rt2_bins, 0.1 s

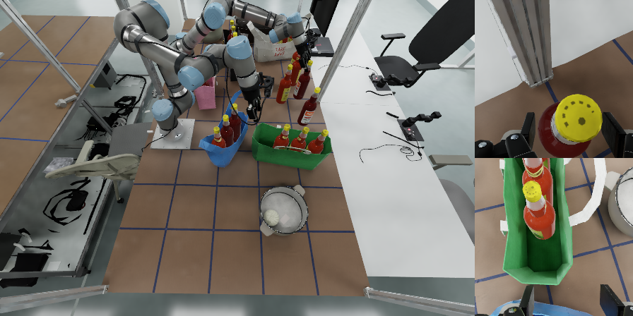R 511 -531 372, 30 -7 -95, -24 -97 0, 66. L 878 20 237, 50 -26 -83, -47 -88 0, 66. Camera 425 -1127 1007, 0 50 -86, 100 2 1

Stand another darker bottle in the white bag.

0 128 128 128 128 128 128 62 128 128 127 128 128 128 74
